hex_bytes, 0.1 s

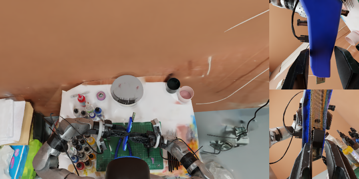R -10 943 196, -94 -34 9, -19 69 69, 14. L -30 916 210, 95 31 -4, -21 73 65, 32. Camera 1121, 0 92 39, 100 0 0

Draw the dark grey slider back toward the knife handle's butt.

7E88007FC800806809FFF800800800800800800FFF
